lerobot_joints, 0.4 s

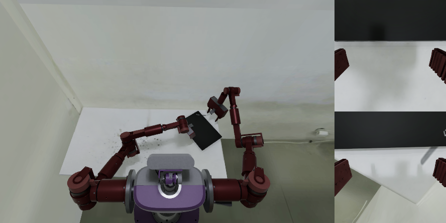R joints 161 -67 -119 -46 44 114 -116, 629 -379 91, -7 11 -99, 85 53 0, 92. L joints 23 110 -13 -63 -55 81 -22, 476 -164 95, 16 -27 -95, -84 -54 1, 92. Camera -138 21 1283, 56 -2 -83, -1 -100 1
{"right_j1.pos": 161.3, "right_j2.pos": -67.5, "right_j3.pos": -119.1, "right_j4.pos": -46.4, "right_j5.pos": 44.5, "right_j6.pos": 113.8, "right_j7.pos": -115.9, "right_grip.pos": 100, "left_j1.pos": 22.7, "left_j2.pos": 110.5, "left_j3.pos": -12.8, "left_j4.pos": -62.9, "left_j5.pos": -55.2, "left_j6.pos": 80.7, "left_j7.pos": -22.1, "left_grip.pos": 100}

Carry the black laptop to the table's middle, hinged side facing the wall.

{"right_j1.pos": 155.7, "right_j2.pos": -68.5, "right_j3.pos": -115.6, "right_j4.pos": -45.8, "right_j5.pos": 40.2, "right_j6.pos": 109.6, "right_j7.pos": -118.5, "right_grip.pos": 100, "left_j1.pos": 25.5, "left_j2.pos": 109.5, "left_j3.pos": -6.5, "left_j4.pos": -60.4, "left_j5.pos": -55.0, "left_j6.pos": 72.9, "left_j7.pos": -22.7, "left_grip.pos": 100}
